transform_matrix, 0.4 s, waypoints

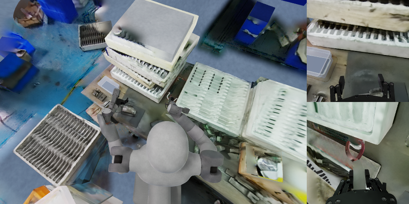R 496 -47 140, 61 5 -79, -77 29 -57, 23. L 469 335 197, 79 -20 -57, -25 -97 -2, 71. Camera -39 59 1312, 40 2 -92, 7 -100 0
right matrix: -0.204 -0.766 0.610 0.496 -0.956 0.290 0.045 -0.047 -0.211 -0.573 -0.791 0.140; gripper: 0.023
left matrix: 0.552 -0.255 0.794 0.469 -0.159 -0.967 -0.200 0.335 0.818 -0.016 -0.575 0.197; gripper: 0.071

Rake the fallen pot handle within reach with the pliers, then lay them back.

right matrix: -0.133 -0.761 0.636 0.428 -0.963 0.251 0.100 -0.024 -0.235 -0.599 -0.766 0.134; gripper: 0.000
